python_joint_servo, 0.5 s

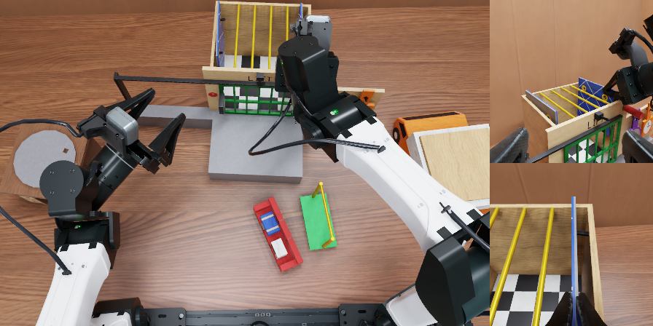R joints 29 98 77 -13 27 18, 474 -81 238, 87 -4 -49, -5 -100 -1, 4. L joints 4 63 27 44 44 -6, 331 155 303, 75 -65 12, -65 -76 1, 60. Camera 32 31 893, 33 0 -94, -2 -100 0
right.servo_j([0.500, 1.706, 1.349, -0.229, 0.465, 0.308])
right.gripper.move(0.004)
left.servo_j([0.062, 1.092, 0.470, 0.772, 0.772, -0.103])
left.gripper.move(0.060)

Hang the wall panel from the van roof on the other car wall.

right.servo_j([0.498, 1.706, 1.354, -0.256, 0.523, 0.324])
right.gripper.move(0.000)
